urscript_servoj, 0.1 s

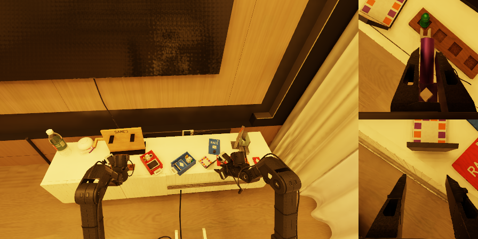R joints 10 99 -48 -29 14 -20, 427 -203 80, 57 40 -72, 57 -82 -2, 41. L joints -4 99 -52 -24 30 -30, 446 378 79, 57 43 -70, 61 -79 1, 16. Camera -51 62 965, 70 -5 -71, -6 -100 1
servoj([0.1780, 1.7223, -0.8366, -0.5079, 0.2486, -0.3544]) # right
rq_move(152) # right
servoj([-0.0746, 1.7279, -0.9157, -0.4181, 0.5163, -0.5158]) # left
rq_move(216) # left

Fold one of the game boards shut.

servoj([0.1749, 1.7055, -0.8395, -0.5162, 0.2429, -0.3534]) # right
rq_move(154) # right
servoj([-0.0669, 1.7434, -0.9231, -0.4305, 0.5105, -0.5155]) # left
rq_move(255) # left
